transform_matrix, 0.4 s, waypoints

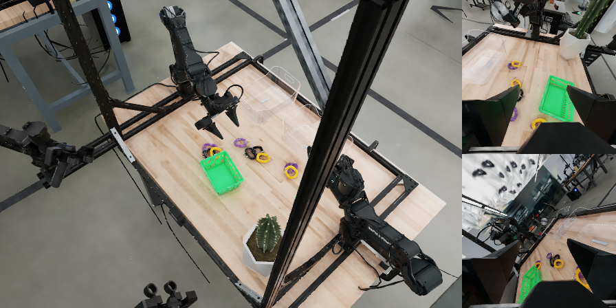R 70 -208 214, 30 95 3, 65 -19 -74, 80. L -79 69 194, 3 -79 -61, -99 -12 12, 80. Camera -596 -547 1223, 37 43 -83, 76 -65 0
right matrix: 0.696 0.650 0.304 0.070 -0.243 -0.185 0.952 -0.208 0.676 -0.737 0.029 0.214; gripper: 0.080
left matrix: 0.169 -0.985 0.026 -0.079 -0.594 -0.123 -0.795 0.069 0.786 0.119 -0.606 0.194; gripper: 0.080

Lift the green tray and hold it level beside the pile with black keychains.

left matrix: -0.299 -0.954 0.017 -0.209 -0.719 0.213 -0.662 0.045 0.628 -0.210 -0.749 0.103
